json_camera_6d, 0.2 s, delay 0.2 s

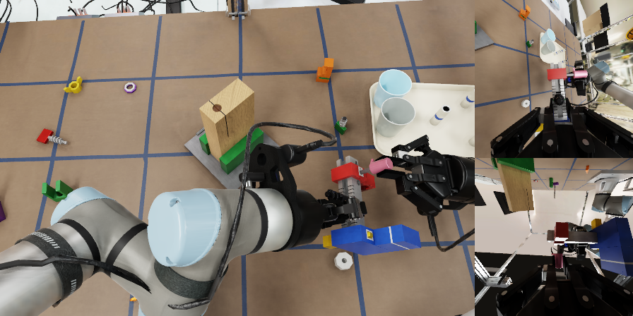R 230 14 551, -96 -15 -25, -4 92 -39, 18. L 175 84 553, 77 3 64, 62 -27 -74, 27. Camera 809, -4 -41 -91
{"right": {"position": [0.230, 0.014, 0.551], "rotation": [-0.291, 0.365, 0.884, -0.036, 0.919, -0.392], "gripper": 0.018}, "left": {"position": [0.175, 0.084, 0.553], "rotation": [-0.146, -0.963, 0.228, 0.622, -0.268, -0.736], "gripper": 0.027}}

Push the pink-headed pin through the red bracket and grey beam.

{"right": {"position": [0.227, 0.015, 0.556], "rotation": [-0.286, 0.364, 0.886, -0.043, 0.919, -0.392], "gripper": 0.000}, "left": {"position": [0.175, 0.084, 0.553], "rotation": [-0.146, -0.963, 0.228, 0.623, -0.268, -0.735], "gripper": 0.000}}
